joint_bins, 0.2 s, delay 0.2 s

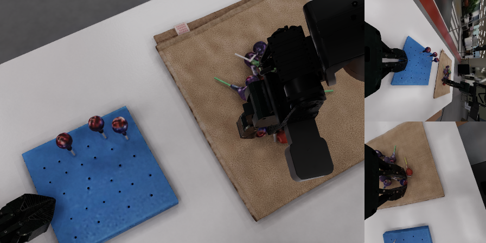R joints -68 -49 87 -91 34 -27 68, 442 -222 29, 8 -4 -100, 26 97 -2, 25. L joints -20 41 -29 -86 11 16 -53, 491 146 27, 28 -73 -62, -94 -34 -3, 0. Camera 236 38 745, 36 -19 -91, -46 -89 0

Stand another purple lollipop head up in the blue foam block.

126 125 127 122 124 129 133 0 129 128 128 127 128 130 129 0
